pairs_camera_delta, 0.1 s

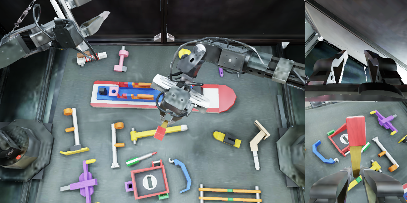R 38 52 682, -36 79 49, -88 -46 9, 11. L -126 -240 625, 83 -51 25, -28 -75 -60, 34. Camera 849, -4 -35 -94

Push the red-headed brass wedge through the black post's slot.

R: position x=-1 y=+3 z=-13 rotation rx=-0.4 ry=-1.3 rz=+0.3 grip=-11 | L: position x=+20 y=+29 z=-3 rotation rx=+0.9 ry=+3.2 rz=+7.1 grip=-1
